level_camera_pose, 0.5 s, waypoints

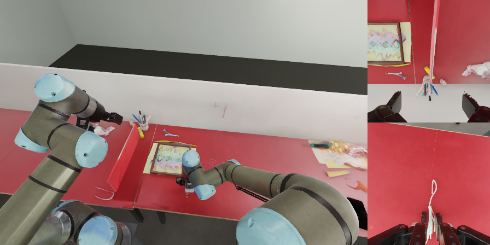R 54 926 356, 0 100 0, -100 0 0, 14. L -300 530 478, 6 89 45, -99 0 13, 88. Camera 943, 3 74 67, 100 -3 0
R513732339500600500400500500014 L425633369506589545401500513088

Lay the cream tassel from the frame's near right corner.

R513732339500600500400500500028
